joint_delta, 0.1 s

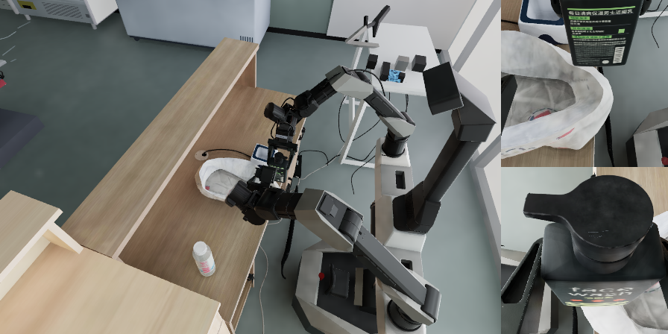R joints 24 132 -98 12 51 -46, 422 -16 225, 3 90 -44, 100 -6 -3, 62. L joints -15 136 -105 26 -62 62, 429 67 232, -3 -93 -38, -100 4 0, 105. Camera 355 597 982, 16 -60 -78, -97 -25 -1

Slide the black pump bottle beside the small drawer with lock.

R503494499496502497459 L500500498503500501500
